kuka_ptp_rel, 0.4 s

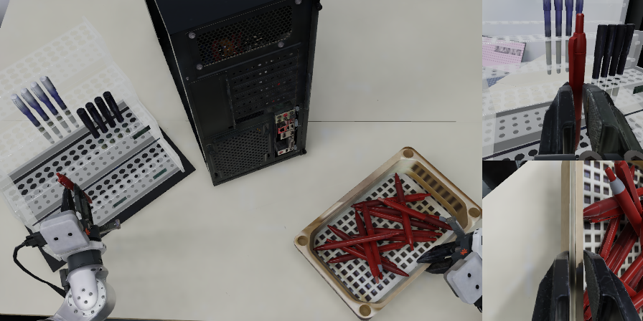R joints -55 -68 79 60 59 -90 91, 237 -229 76, -2 65 -76, 66 58 48, 9. L joints -35 95 -84 -15 -73 -60 50, 311 333 172, 94 33 4, 33 -94 3, 8. Camera 20 3 868, 45 8 -89, 5 -100 -7

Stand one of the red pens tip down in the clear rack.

R: GRIP(0.0)
L: PTP_REL {A1 -1.22, A2 -1.45, A3 1.02, A4 1.98, A5 -2.72, A6 2.21, A7 -1.86}
L: GRIP(0.0)
